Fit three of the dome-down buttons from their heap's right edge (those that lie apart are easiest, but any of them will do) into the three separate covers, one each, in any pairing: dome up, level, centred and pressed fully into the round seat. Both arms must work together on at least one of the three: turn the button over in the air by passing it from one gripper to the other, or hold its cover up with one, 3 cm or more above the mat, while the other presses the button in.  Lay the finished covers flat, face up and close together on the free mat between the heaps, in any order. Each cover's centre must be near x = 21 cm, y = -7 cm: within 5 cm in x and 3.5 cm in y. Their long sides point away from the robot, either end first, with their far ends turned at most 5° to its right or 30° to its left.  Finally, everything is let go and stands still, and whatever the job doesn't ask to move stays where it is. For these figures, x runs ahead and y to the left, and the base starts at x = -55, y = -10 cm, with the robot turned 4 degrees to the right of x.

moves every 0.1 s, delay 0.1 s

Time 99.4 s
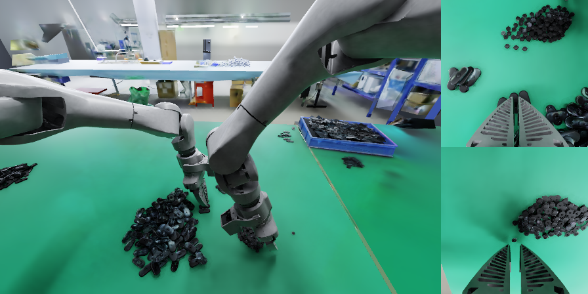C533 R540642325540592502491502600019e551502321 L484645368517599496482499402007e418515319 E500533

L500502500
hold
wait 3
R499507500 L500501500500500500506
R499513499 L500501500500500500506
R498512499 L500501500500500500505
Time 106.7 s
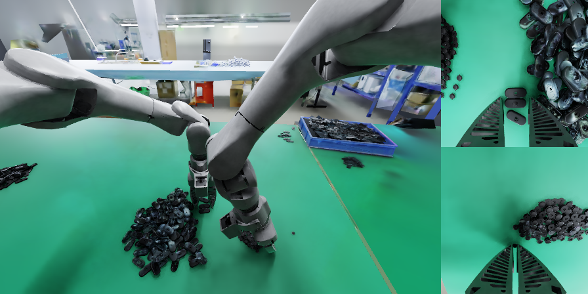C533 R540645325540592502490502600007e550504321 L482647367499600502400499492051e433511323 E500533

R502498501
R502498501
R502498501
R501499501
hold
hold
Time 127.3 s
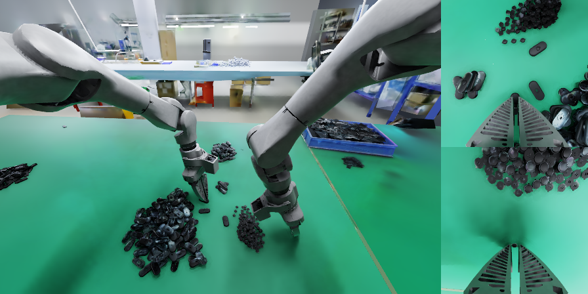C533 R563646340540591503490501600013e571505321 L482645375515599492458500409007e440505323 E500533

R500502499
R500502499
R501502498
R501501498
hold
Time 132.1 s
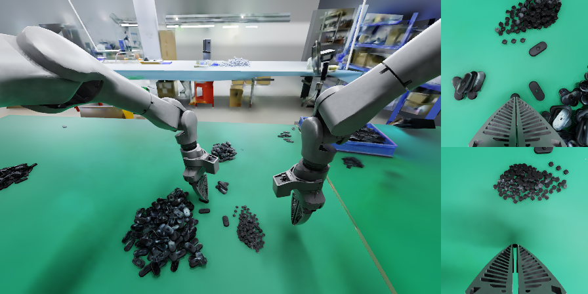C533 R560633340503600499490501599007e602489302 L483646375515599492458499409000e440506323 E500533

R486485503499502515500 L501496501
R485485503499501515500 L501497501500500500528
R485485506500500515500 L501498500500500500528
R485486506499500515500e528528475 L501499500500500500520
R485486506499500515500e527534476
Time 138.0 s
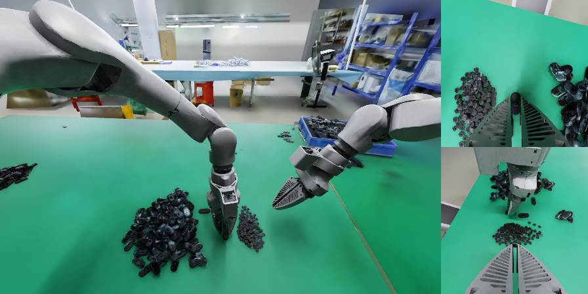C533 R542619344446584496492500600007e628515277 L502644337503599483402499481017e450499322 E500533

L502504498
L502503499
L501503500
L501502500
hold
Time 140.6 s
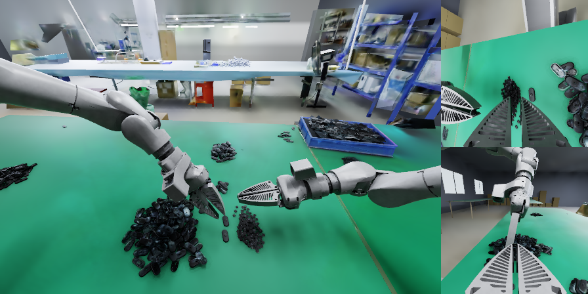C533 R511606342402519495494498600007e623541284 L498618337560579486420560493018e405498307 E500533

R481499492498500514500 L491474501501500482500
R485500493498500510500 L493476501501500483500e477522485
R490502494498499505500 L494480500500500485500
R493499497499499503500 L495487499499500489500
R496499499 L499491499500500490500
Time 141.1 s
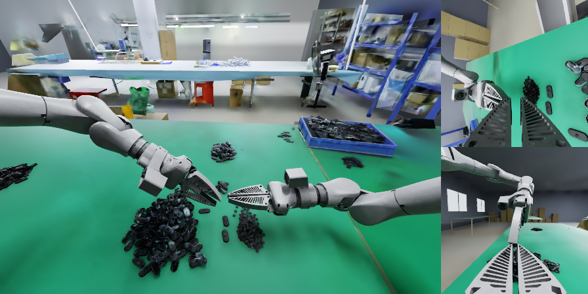C533 R504604340400501494494500600007e618552288 L496605338580559487440580496018e394507300 E500533

L504491500500501491500
L504494499500501492500
L503496500500501494500
L503497499500500495500
L502498499500500497500
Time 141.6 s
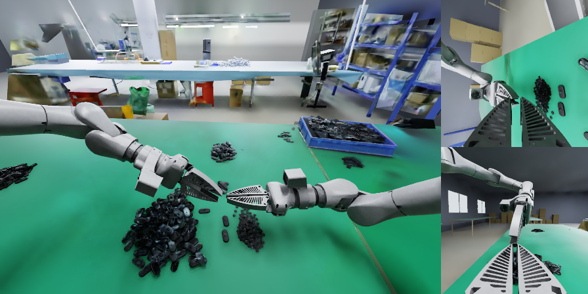C533 R503604340400500494494500600007e617553288 L497601339587547486452588498018e393511300 E500533

L503500500500500497500
L505501501500500496500
L505503502500500495500
L504503502500500497500
L502502501
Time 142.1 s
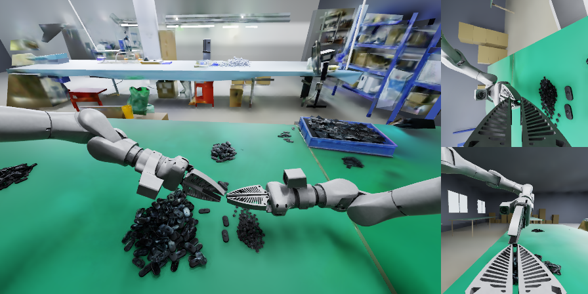C533 R503604340400500494494500600007e617553288 L499600338590541485458591498018e393514301 E500533

hold
hold
hold
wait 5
L503501500
L506502500
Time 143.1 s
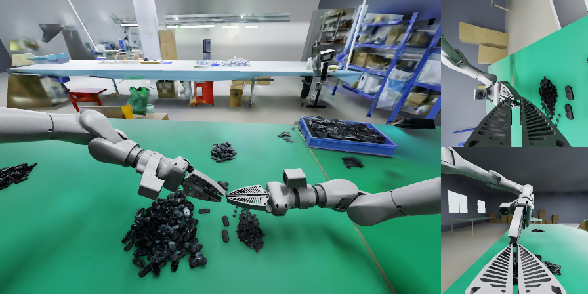C533 R503604340400500494494500600007e617553288 L500601339590541486458591498018e394515302 E500533

L506503499
L506504498
L506504498
L506504498
L505503499
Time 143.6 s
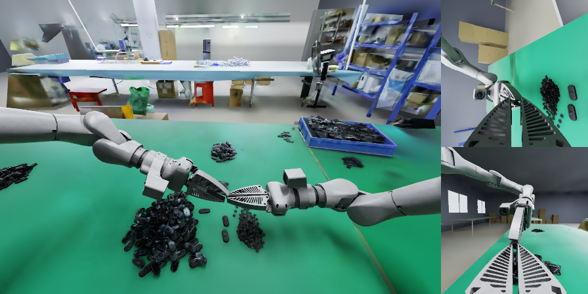C533 R503604340400500494494500600007e617553288 L502601339590541486458591499018e395515303 E500533

L502502499
L501502499
L500502499
L500502499
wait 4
L500500500500500500489
L500500500500500500489
hold
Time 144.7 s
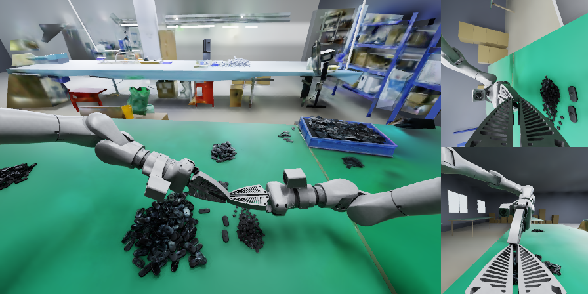C533 R503604340400500494494500600007e617553288 L503602339590541486458591498010e395515303 E500533

hold
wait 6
R500501500500500500507
R500501500500500500507
R500500500500500500505
hold
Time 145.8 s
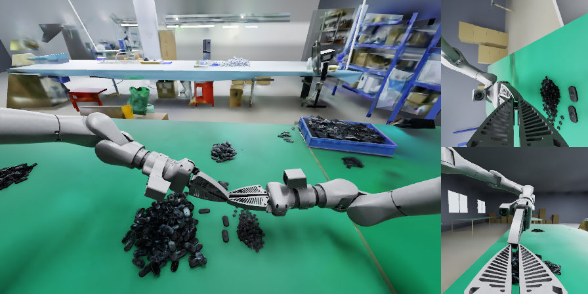C533 R503604340400500494494500600012e617553288 L503602339590541486458591498007e395515303 E500533

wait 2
R504501500 L498499500
R507503500 L495498500
R512504501500501497500 L493498500499498501500
R514504501500500493500 L492499501497495503500
R520504503501500486500 L489499503493491506500
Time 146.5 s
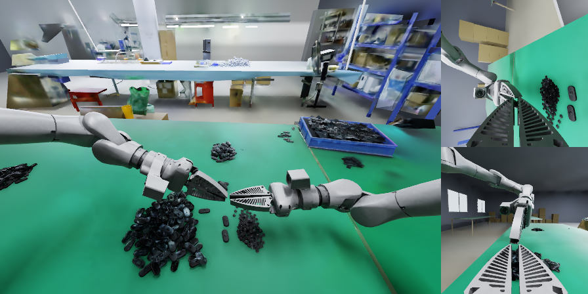C533 R506605340400501494494500600012e618552287 L502602339590541487458591497007e394515302 E500533

R525504505502500482500 L484500508492487508500
R527502509503501480500 L482502511492486508500
R527503510503501479500 L483503513492486508500
R527503511503501480500e512474480 L485506514492486509500
R527504511503500480500e509479482 L486507514492485509500
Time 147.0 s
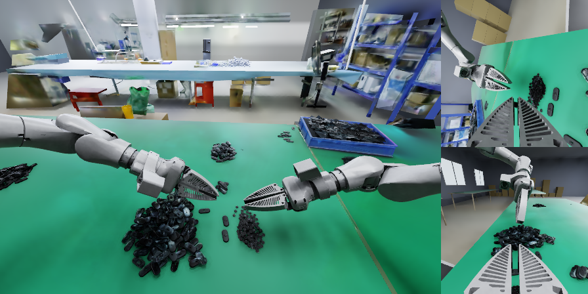C533 R518610339406535493492500600012e626535280 L495604342585552499450581471007e388511293 E500533

R528507509503500479500 L486508514491485508500
R528507507503500479500 L487509514491485508500
R527506507503501480500 L488511513491486509500
R526507507502501480500 L489511512491486509500
R526508508502500479500e499475504 L489511512491486509500
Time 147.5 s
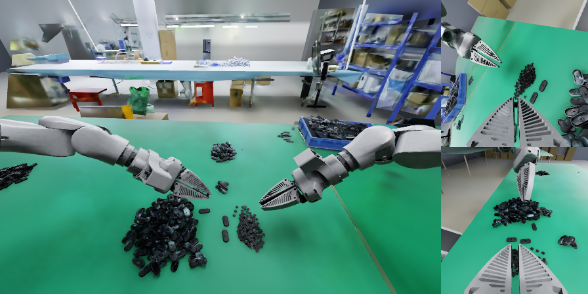C533 R532614342424565494492500600012e629526274 L489609348575566510449566445007e384508286 E500533

R527510507503499479500e497473509 L490512512491485508500
R522506508503499484500 L490513511491485508500e506485504
R517504506502500488500 L490515510491486509500e509482509
R510504503501500493500 L491510514492487510500
R505502502 L491514510491486509500
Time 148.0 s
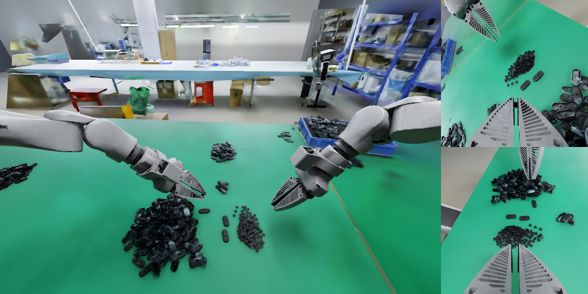C533 R541618343444583495492500600012e628517276 L484616354560578516458548423007e386503287 E500533

R503502502 L492516508491486509500
R503502502 L492517508490487509500
R503502502 L492519507490487509500
R503502502 L491521506490486510500
R502501501 L492520506490486510500
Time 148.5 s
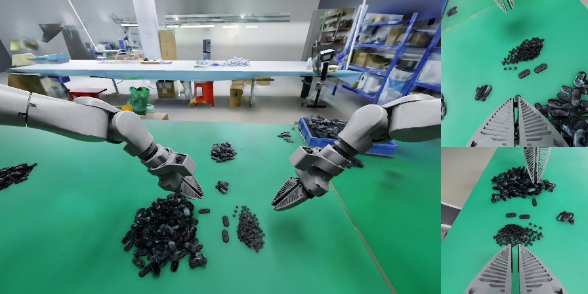C533 R542618343445584495491500600012e628516277 L481624359544588515475528407007e394497296 E500533

R502501501 L492521506490486510500
L492521505491487509500
L493519504492488508500
L495515503494491506500
L496513502495493505500
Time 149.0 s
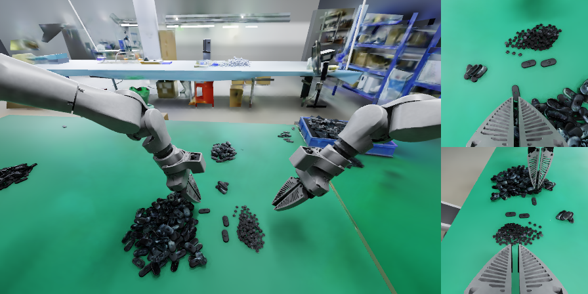C533 R542618344446584495491500600012e628516277 L478632362528595509495511401007e406495307 E500533

L497511501495494504500
L498509501495494504500
L498508501496495504500
L498507501497496503500
L499505500498497502500e503506504
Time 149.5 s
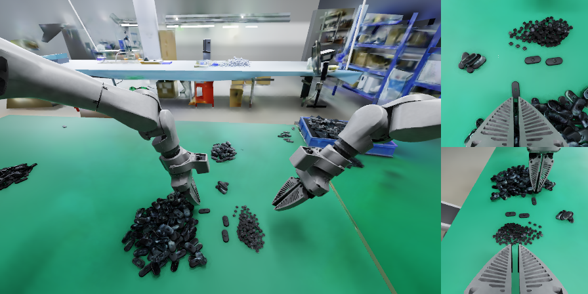C533 R542618344446584495491500600012e628516277 L477636362522598505504504400007e413496312 E500533

L499505501498497502500
L497507499496495503500
L498505499497496502500
L499503500
hold
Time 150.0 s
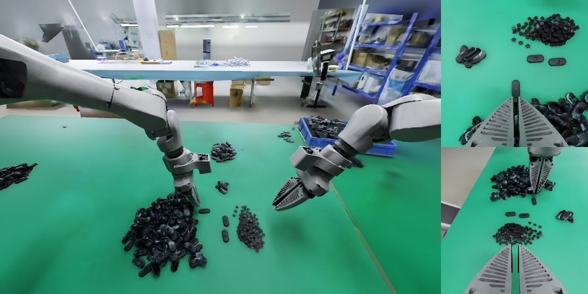C533 R542618344446584495491500600012e628516277 L477638362518598502510500400007e416498314 E500533

hold
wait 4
L505500500
L511501501
L514503501
L514505501
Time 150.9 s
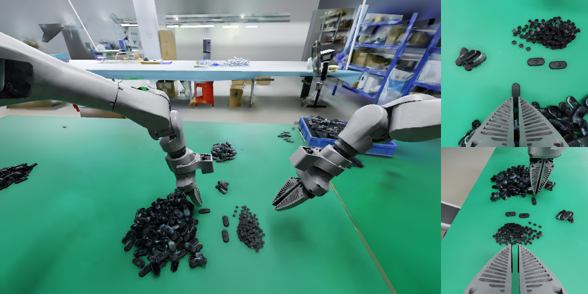C533 R542618344446584495491500600012e628516277 L480638363518598502510500401007e418499316 E500533

L509504500
L505507499
L504509500
L504509500
L504506500
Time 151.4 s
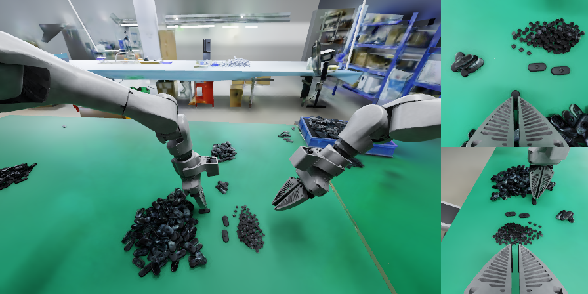C533 R542618344446584495491500600012e628516277 L483642363517598502510500401007e421501318 E500533

L503505500
L502505500
L502506500
L502506500
L502505501
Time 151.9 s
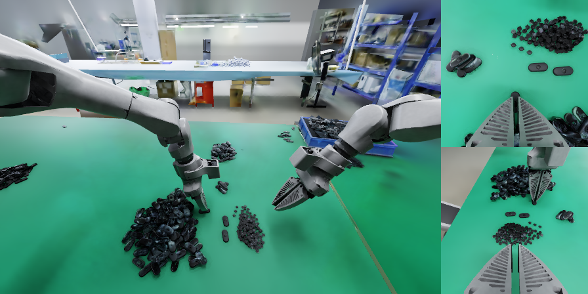C533 R542618344446584495491500600012e628516277 L484644363517598501511499401007e422503319 E500533

L501503501
hold
hold
hold
hold
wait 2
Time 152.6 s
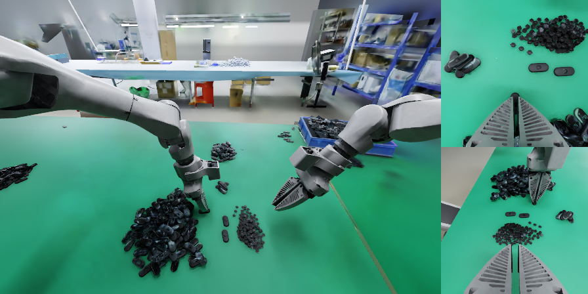C533 R542618344446584495491500600012e628516277 L484645363518598501510499401007e422504319 E500533

L500500500500500500506
L500500500500500500506
L500500500500500500505
hold
hold
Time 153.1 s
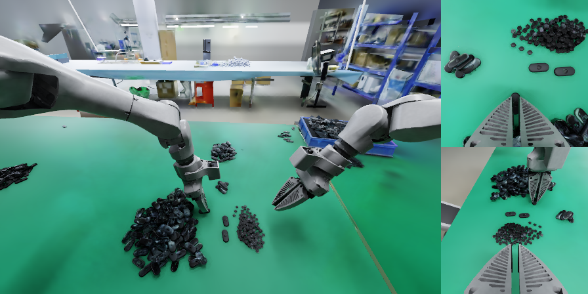C533 R542618344446584495491500600012e628516277 L484645363518598501510500401012e422504319 E500533

hold
L502499501
L503498501
L503498501500500500487
L501498500500499501487
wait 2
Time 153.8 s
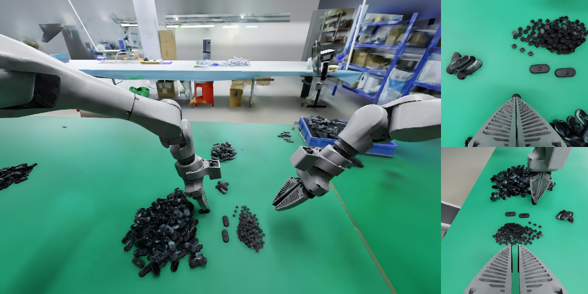C533 R542618344446584495491500600012e628516277 L485645363517598502510500401000e423504319 E500533

hold
hold
L501501499
L500502500
L500503500
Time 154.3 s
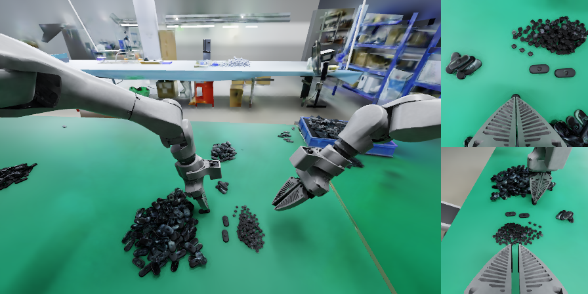C533 R542618344446584495491500600012e628516277 L485645363517599502511500401000e423504319 E500533

L500504500
L500503500
hold
L500498500
L500496500
L500497500500500499528
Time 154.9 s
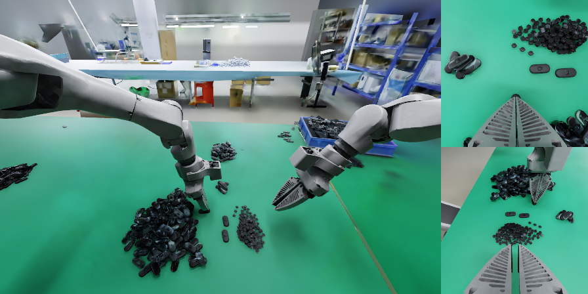C533 R542618344446584495491500600012e628516277 L485645363517599502511500401000e423504319 E500533

L500498499499500499528
L501499499499501500520
hold
hold
L499500502
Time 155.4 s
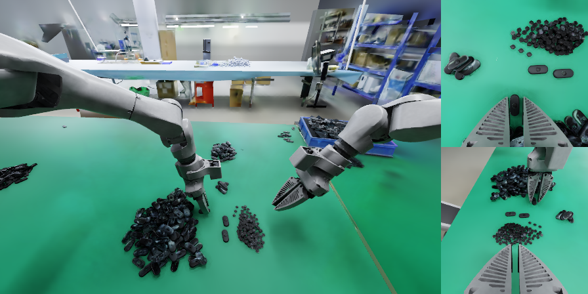C533 R542618344446584495491500600012e628516277 L485645363517599501511499401026e423504319 E500533

hold
L498502501
L497503500
L497504499
L498505499
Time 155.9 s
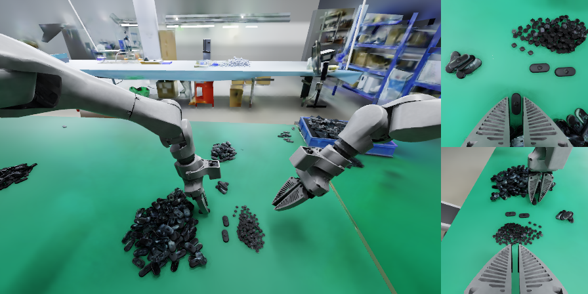C533 R542618344446584495491500600012e628516277 L484645363517599501510499401026e423504319 E500533

L499505499
L500503499
hold
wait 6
L500500500500499500495
L500500500500499500495
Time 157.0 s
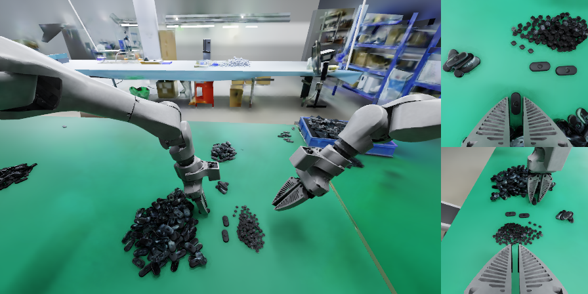C533 R542618344446584495491500600012e628516277 L484647363517599501510499401026e423504319 E500533

L500500498500500500492
L500500499500500500492
L499500500500500500492
L499500501500500500494
L499500501500500500495
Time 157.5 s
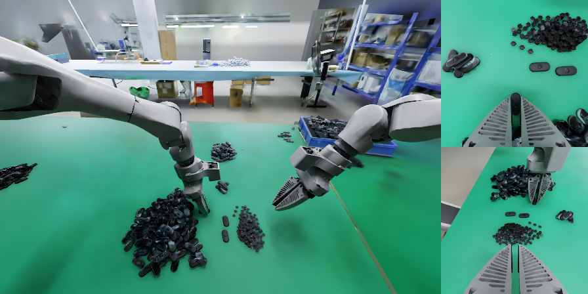C533 R542618344446584495491500600012e628516277 L484647363517599501510499401017e423504319 E500533

L499500501500500500495
L500497501500500500506
L500495501
L500493500500503500500
L500492499500506500500
L503490499500513500500
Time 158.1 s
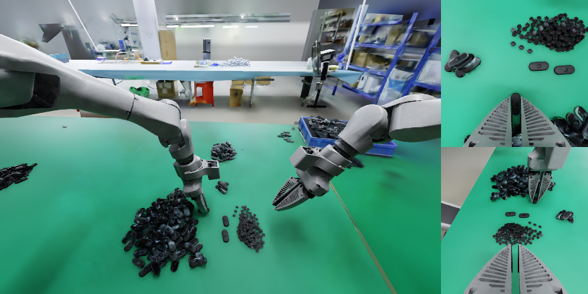C533 R542618344446584495491500600012e628516277 L483645363517599500508499400017e423503319 E500533

L505487497500518499500
L507486497501520499500
L507486496501520499500
L510488492500520500500
L510490491500520500500
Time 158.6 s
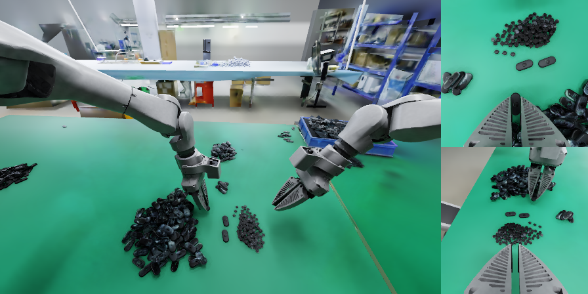C533 R542618344446584495491500600012e628516277 L484640361517599496481499402017e424499318 E500533

L510493491500521499500e502500501
L510495490500521499500e501502501
L510498488500520499500
L510500488500520500500
L510501487500520500500
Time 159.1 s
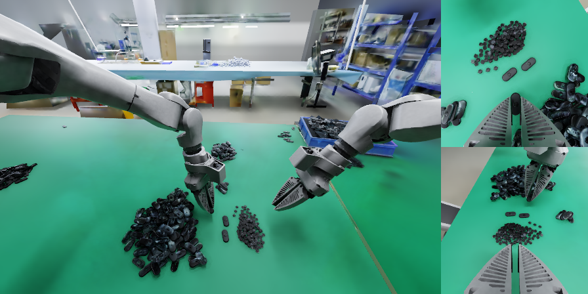C533 R542618344446584495491500600012e628516277 L489637356515598491448500415017e426498319 E500533

L510503487500520500500
L509504487499520500500
L508505488499520500500
L509507489500520500500e509511505
L509508489500521500500e509512505
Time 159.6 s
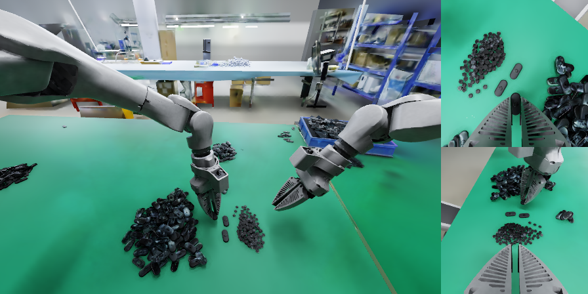C533 R542618344446584495491500600012e628516277 L492638350510599486422499437017e432499320 E500533

L507511488499520500500
L506511489499519500500
L505507493499512500500
L504506495499511500500
L502507497500512500500
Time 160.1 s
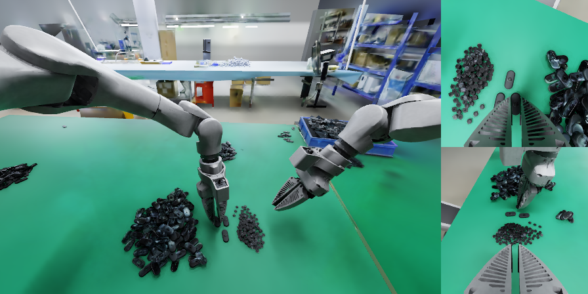C533 R542618344446584495491500600012e628516277 L495642346506598484407499463017e437504323 E500533

L502507496500511500500
L502505497500508500500
L503505498500508499500
L502505499500509499500
L502505499500506500500
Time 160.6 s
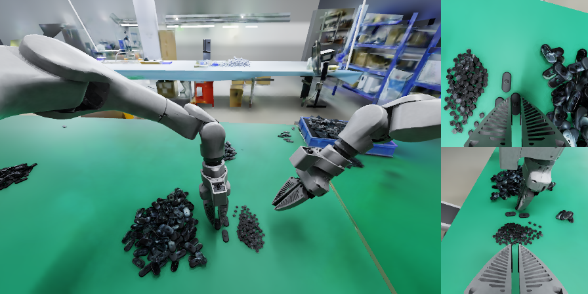C533 R542618344446584495491500600012e628516277 L495645346503599483402499479017e440507324 E500533

L502505499
L501503499
hold
hold
hold
L501500499500501500514
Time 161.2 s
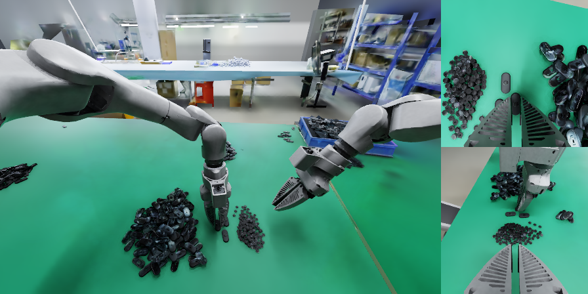C533 R542618344446584495491500600012e628516277 L495646345502599483401499483017e441508324 E500533

L501500499500500500506
hold
hold
hold
hold
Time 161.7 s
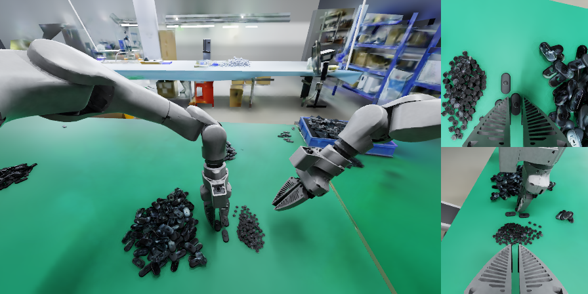C533 R542618344446584495491500600012e628516277 L496646345502599483401499484023e441508324 E500533

hold
L500496500
L500492500
L500484502
L500478503
L498467510
L497459515
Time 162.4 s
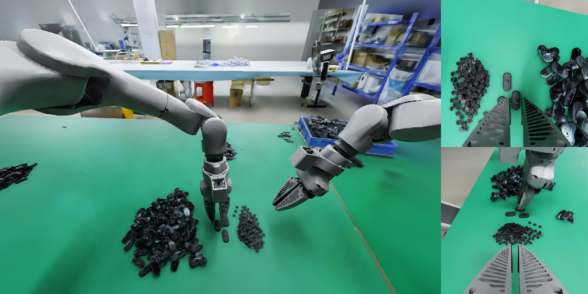C533 R542618344446584495491500600012e628516277 L496641346502599484401499483023e441505323 E500533

L495458525
L495461529
L496471525e517489498
L497479520e520491498
L499487513
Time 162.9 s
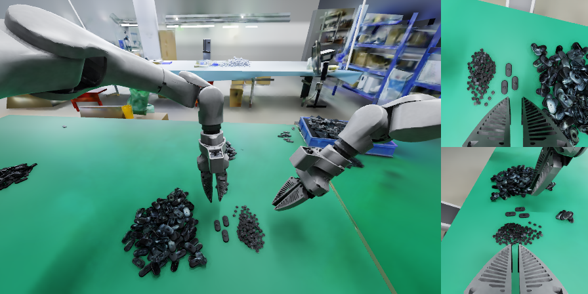C533 R542618344446584495491500600012e628516277 L493623357502598483402499483023e443499322 E500533

L500494504
hold
hold
hold
hold
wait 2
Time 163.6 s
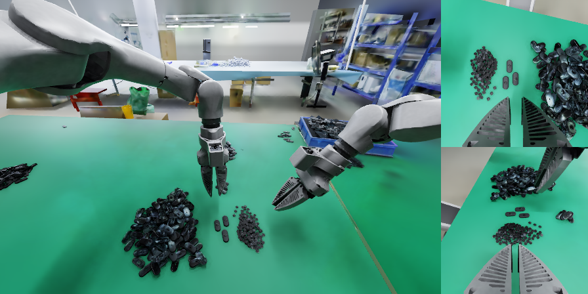C533 R542618344446584495491500600012e628516277 L493621359502599483401499483023e445497321 E500533

hold
hold
hold
hold
hold
